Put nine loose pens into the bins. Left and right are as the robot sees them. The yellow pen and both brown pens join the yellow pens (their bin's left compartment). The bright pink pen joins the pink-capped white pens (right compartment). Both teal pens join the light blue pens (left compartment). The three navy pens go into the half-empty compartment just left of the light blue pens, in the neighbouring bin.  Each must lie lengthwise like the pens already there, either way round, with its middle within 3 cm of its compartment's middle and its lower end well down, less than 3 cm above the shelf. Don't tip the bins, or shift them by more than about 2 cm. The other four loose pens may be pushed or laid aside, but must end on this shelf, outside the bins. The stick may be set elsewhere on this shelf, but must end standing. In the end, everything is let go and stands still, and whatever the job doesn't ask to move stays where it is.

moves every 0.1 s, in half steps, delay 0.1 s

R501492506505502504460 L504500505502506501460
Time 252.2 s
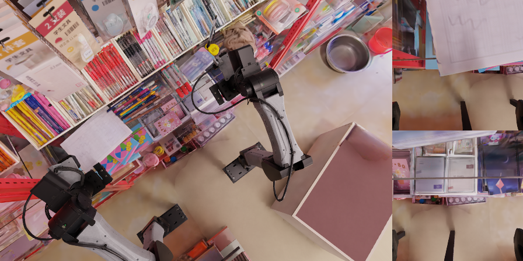C577 R525687334473589537581499559098 L414688256475589539582499557098

R502486511508504509460 L506498509502512501460
R503470522519510517465 L513496520505526504460
R503456532528514526485 L520494530506538505460
R501442538536516535493 L526492542510548507467
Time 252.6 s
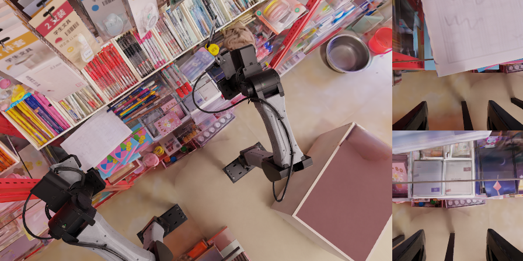C577 R526686337472586543583500556045 L415688257477588541586499551031

R497432543540516540500 L528490549511556508486
R495430549541516541500 L528490552513560510500
R493426552543516543500 L527490553513560510500
R489424557543516543500 L529488555514562511500
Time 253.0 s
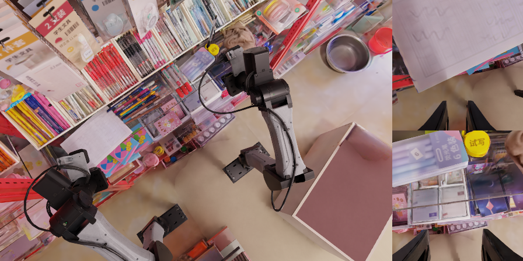C577 R528680342464572559588504548045 L419687263486586548596500528018

R490420560546516542500 L530486556514562511500
R485426576543516540500 L527484553514560511500
R481432588541514536500 L527480551516558512500
R480440585534510531500 L523478543514548511500
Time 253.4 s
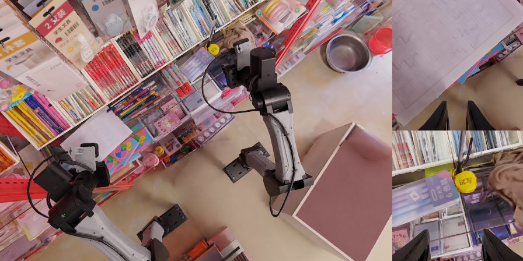C577 R527674351460555573590511541045 L423688269497584553600503501018

R477456590527508523500 L524478541516546509500
R474468593521506519500 L524478541516546509500
R475474586518504516500 L524480538514542508500
R479476574516504512500 L530482540514548508500
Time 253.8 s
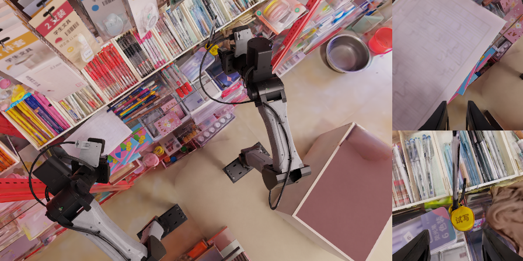C577 R524674364459547578591515539045 L425687274505582557598507482018

R484466561519504512500 L533480543514554508500
R490460540517504511500 L539482547515558506500
R495458526516502509500 L544484548514560505500
R496458515514502508500 L552486550514562505500
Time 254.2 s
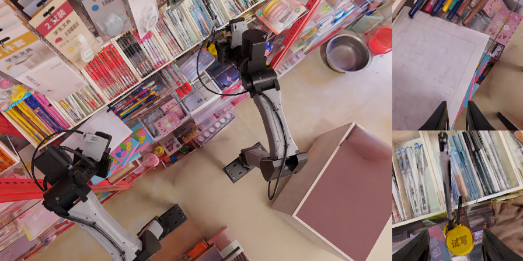C577 R522675370458545579591517538045 L429686281515580558590512459018

R497460510512502507500 L556484552515562506500
R497462510512502507500 L565488560515560506500
R498464509511502506500 L570490563515558506500
R498468509511502506500 L556490548513544502500
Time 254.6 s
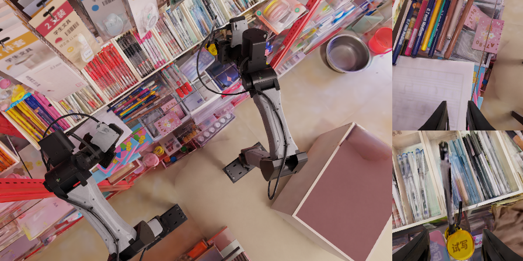C577 R522672371458542580591517538045 L437685290528578555574519435018

R499478504508500503500 L555492550513538502500
R500492503 L558494552513534502500
L561494562515534504500
L553492556513528502500
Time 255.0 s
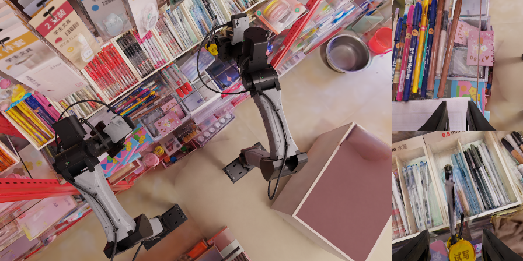C577 R522669372458538582591517539045 L445686297536577552560523424018

L538496552512522501500
L531498546510518500500
L529500542508518499500
L527500538508516499500
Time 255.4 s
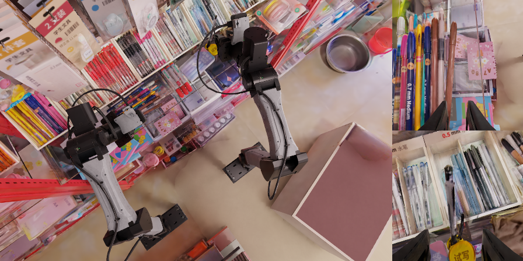C577 R522669372458538582591517539045 L450688304539577550553526419018

L521498531508514499500
L516498525507510498500
L510500520505508496500
L507504518501506496500
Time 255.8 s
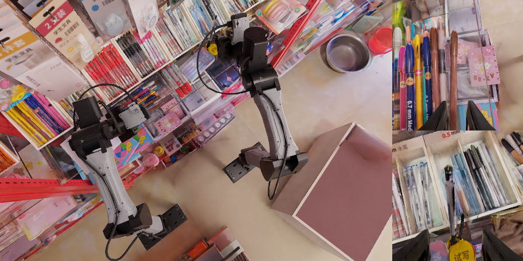C577 R522669372458538582591517539045 L452689307541577549550526417018

L507508518501504496500
L507508518499504494500
L508506513501504496500
L507502510501504496500
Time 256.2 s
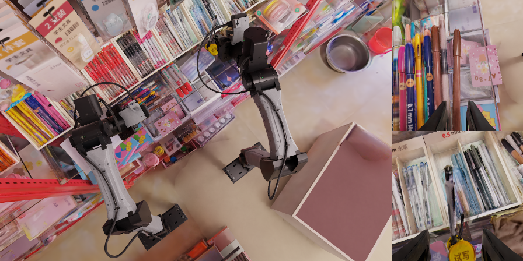C577 R522669372458538582591517539045 L452691308541578548550525417018

L508498509504504495500
L510496507504504495500
L510496507504504495500
L508496506502504494500
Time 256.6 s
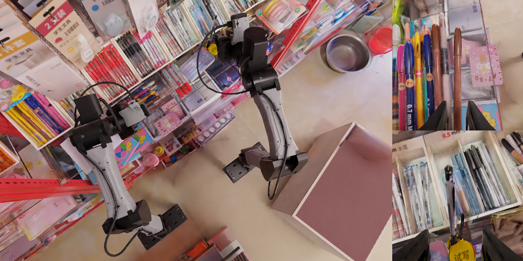C577 R522669372457538582591517539045 L452691309541578548550525417018

L508496506501504496500
L506498505
L506498502
L505496496
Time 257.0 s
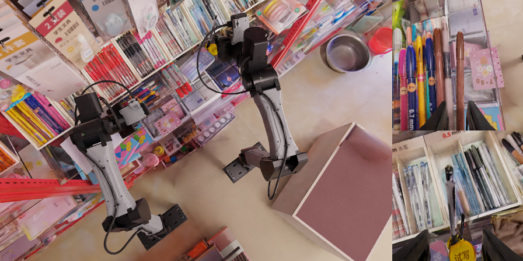C577 R521669372457538582590517539045 L452691310543576548549525416018

L502498497
hold
hold
hold
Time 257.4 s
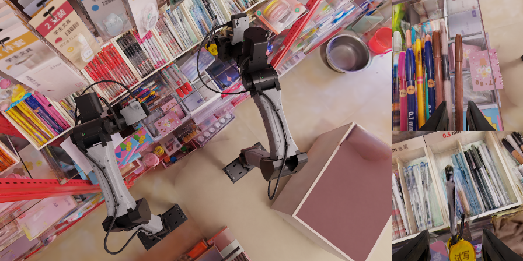C577 R521669372457538582590517539045 L453691310544576547549524416018

hold
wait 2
R488508516 L504504495497500498500
R477514530 L508506493494498495500
R480514533 L509506492492498494500
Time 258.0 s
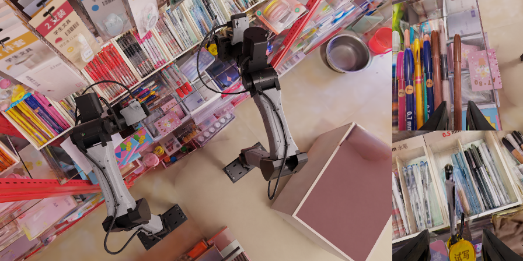C577 R521671373457540581590518539045 L453691309544577547549523416018

R481506535 L505510496492498494500
R486492532507504500500 L503514500494498495500
R486486532509504502500 L500516503494498495500
R487486530509504502500 L499516504494498495500
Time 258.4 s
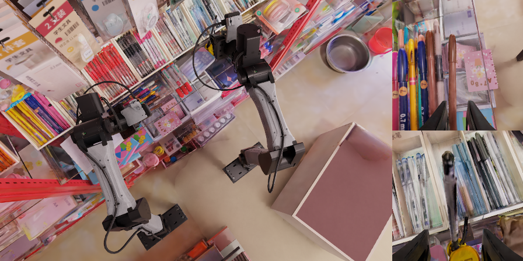C577 R517675377457542580590517540045 L454692309545577545548521415018

R491488528506506502500 L500514503495498496500
R492486527506506502500 L500512503495498496500
R491486526508504503500 L500506500
R491488526508504503500 L500506500
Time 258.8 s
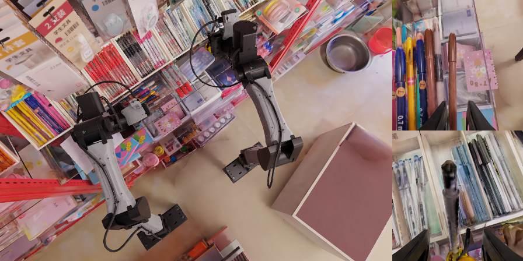C577 R516676380457542580590517539045 L453693309546577544549520415018

R493490522508504503500 L500506500
R495488519506504502500 L500506500
R498484513506504502500 L500506500
R499482512506504502500 L500504500
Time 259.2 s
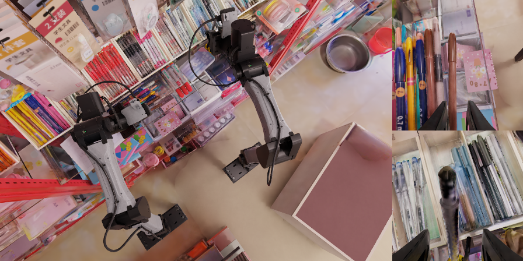C577 R515677381457542580590517539045 L454693309546577544549520415018

R497484510505504504500 L500504500
R498486509505504504500
R498488509505502504500
R501492506
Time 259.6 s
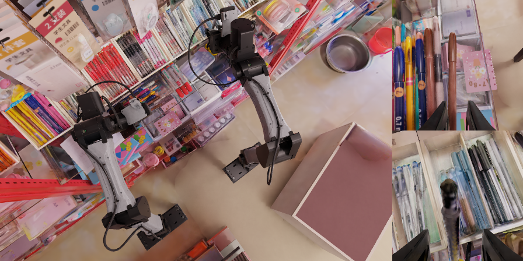C577 R515675382458540581591517539045 L454693309546577544549519415018

R499494504
hold
hold
hold
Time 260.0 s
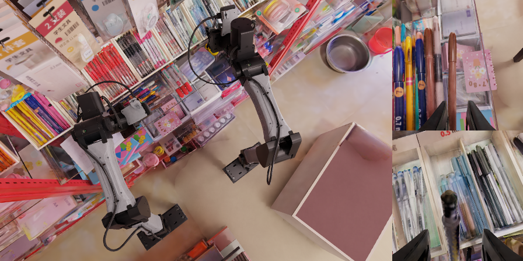C577 R515674383458539582591517538045 L454693309546577544550518415018

hold
R501502498500500500460 L499510502497500500500
R501500498500500500460 L499518504496500499500
R502490497500500500476 L498522506493500500500
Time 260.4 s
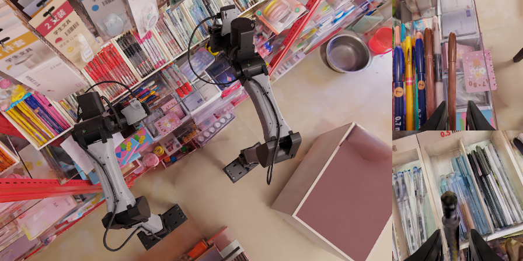C577 R515674383458539582591517538010 L454694309546577543550518415018

R502482497498500499490 L497522508493500500500
R504476495498500499491 L497516508
R504482495498500499491 L498508506
R505490494 L498502503
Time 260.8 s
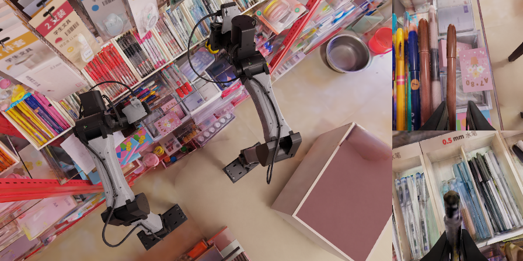C577 R515670383458538582591517539010 L453698310547578540550514414018

R505496494 L498502503499500502500
R505490494 L499506504
R502488494 L498506506
R502492494 L499504504
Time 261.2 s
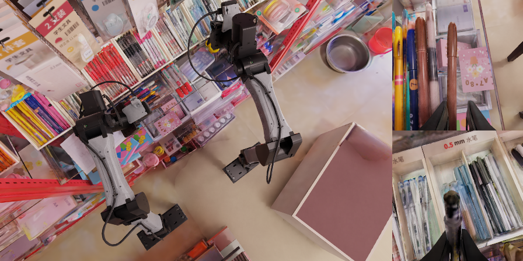C577 R515668383458538582591517539010 L453698310548578540550513414018

R502500494 L496506505
R502506497 L496506505
R502506497 L496506505
R502504497 L496506505
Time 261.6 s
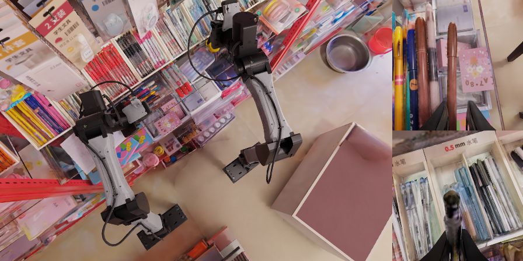C577 R515668382458539582591517539010 L453698310548578540550513414018

R502502497 L496506505
L496506505
L498504503
L498504503
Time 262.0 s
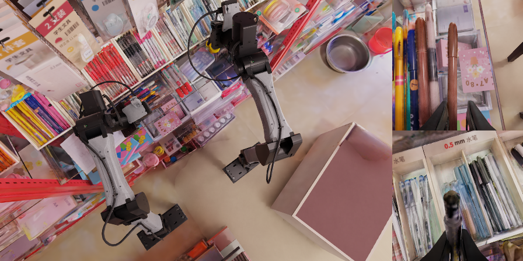C577 R515668382458540582591517538010 L453698310548578540550513414018

L498506503
L498504503
L498504503
L497504500
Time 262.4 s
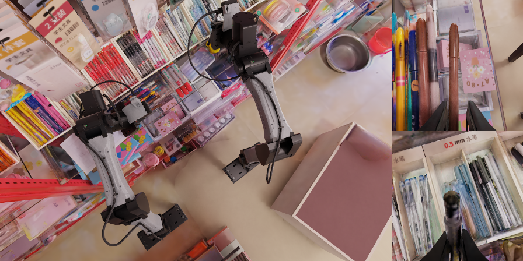C577 R515668382458540581591517538010 L453698311548578540550514414018

L497504500
R506474492 L497504500497500500483
R511452486 L497504500497500500483
R528430486503502500491 L498496499500500503494
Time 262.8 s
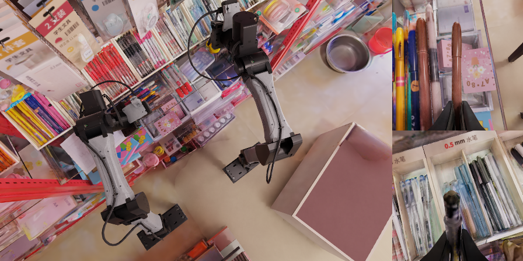C577 R515665381458539582591517538010 L453698311548578540550514414007

R543432490500504500491 L500490493502500501494
R549454495494506498491 L502486491503500502494
R556490512490508497491 L501476488505500504494
R563520526488510496491 L504468485508500503494
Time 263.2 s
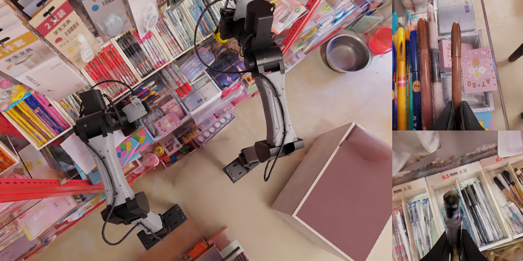C577 R523650381462534586592517535010 L453698311548578540550514414007

R574534538488512496491 L505460481509500504494
R553530530490508497491 L505460481511500506494
R550516530496508499491 L505448476514500505494
R553506530498508499491 L508438473516500505494
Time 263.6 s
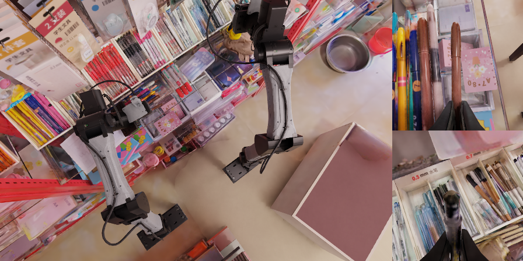C577 R535654386470539587595517526010 L453698311546579540550515414007

R568504536500512500491 L510428470519500505494
R557506531500510500491 L512432471518500503494
R553510533498508499491 L511442476516500502494
R555506537500508500491 L510454480512500501494
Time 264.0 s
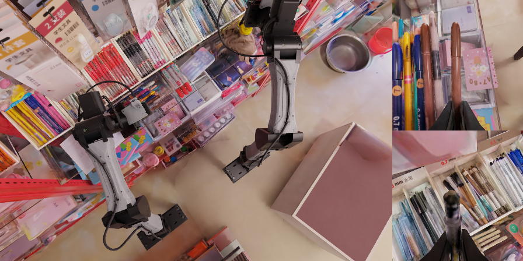C577 R545654391477539589597517518010 L453694309544578544549519415007

R566504542500510500491 L509462482510502500494
R556508532498510499491 L509462484510502500494
R553518533498510499491 L511462483510502500494
R553528533497510500491 L509464484508502499494
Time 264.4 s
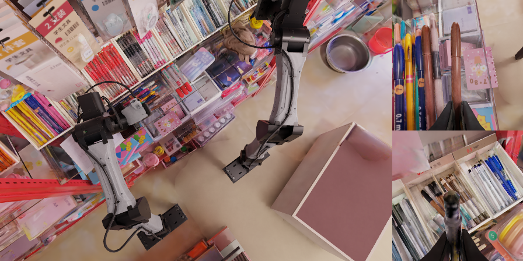C577 R555654397483538591598517511010 L453693309544578545549521416007

R565532540500512500491 L508470486507502498494
R552550537500510500491 L506482492
R527562528 L504492501
R505570519 L503496502
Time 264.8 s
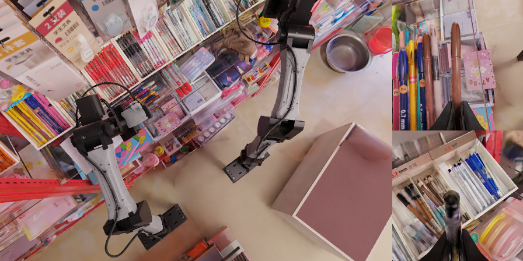C577 R564662402489541590598518504010 L454689307544577546549523416007

R500548507506500499491
R498500499514498498491
R498476493520500497491 L498502503
R498474493520500497491 L498504503
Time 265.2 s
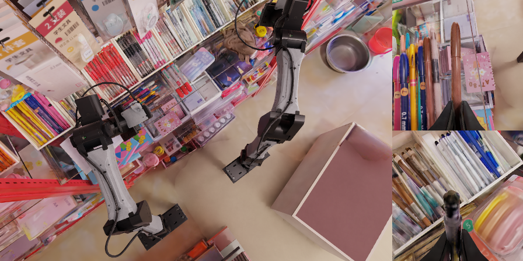C577 R565673404489544589598518503010 L455688307545576547549523416007

R495488494514498498491 L499504502
R498498496508500499491 L499506502
R497500498508500499491 L499506502
R496502495508500499491 L499506502
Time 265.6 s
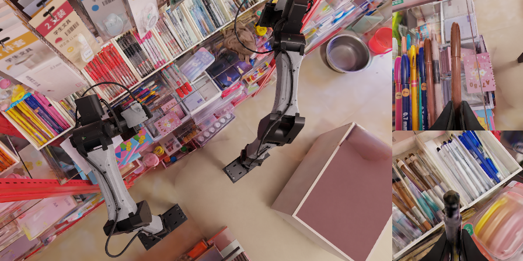C577 R565674404489542590598518504010 L455688307545576547549523416007

R496502492507498498491 L499506502
R496502492506498499491 L499506502
R496502492 L499506502
R496502492 L499506502
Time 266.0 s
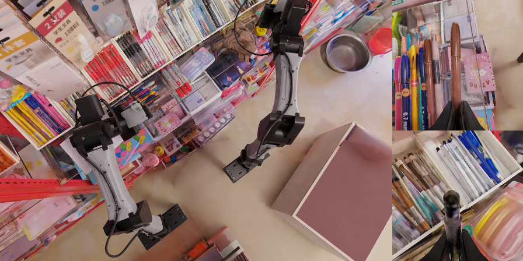C577 R565674404489540591598517504010 L455688307545576547549523416007

R496502489 L499506502
R496502489 L499504502
R496502489
R497504490
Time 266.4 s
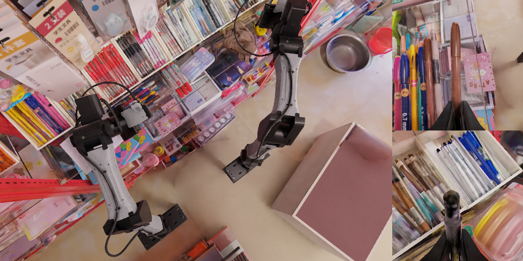C577 R565674404489539591598517504010 L455689307545576547549523416007

R496504495
R497504498
hold
hold
